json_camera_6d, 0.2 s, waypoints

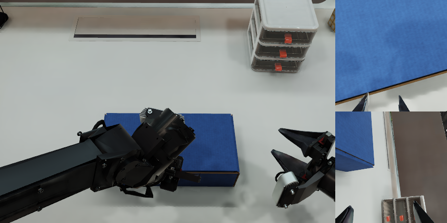R 221 63 652, -62 -54 57, 2 -73 -68, 59. L -18 108 644, 13 15 98, 96 22 -16, 30. Camera 698, 0 -58 -82
{"right": {"position": [0.221, 0.063, 0.652], "rotation": [-0.786, 0.412, -0.461, 0.016, -0.732, -0.681], "gripper": 0.059}, "left": {"position": [-0.018, 0.108, 0.644], "rotation": [0.244, -0.963, 0.114, 0.961, 0.224, -0.164], "gripper": 0.030}}

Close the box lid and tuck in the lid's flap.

{"right": {"position": [0.221, 0.063, 0.652], "rotation": [-0.786, 0.413, -0.460, 0.013, -0.732, -0.681], "gripper": 0.060}, "left": {"position": [-0.048, 0.111, 0.607], "rotation": [0.231, -0.968, 0.099, 0.963, 0.213, -0.165], "gripper": 0.060}}
